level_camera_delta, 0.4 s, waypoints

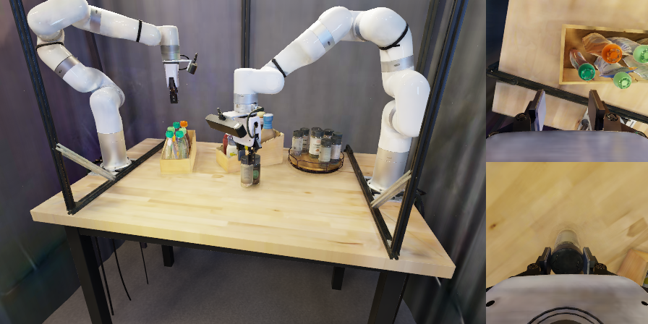R 14 381 928, 1 100 0, -65 1 76, 43. L -309 245 1298, 0 100 0, 14 0 -99, 49. Camera 502, 0 39 92, 100 0 0

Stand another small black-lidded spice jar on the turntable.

R495412501500500502457 L500500500500500500501
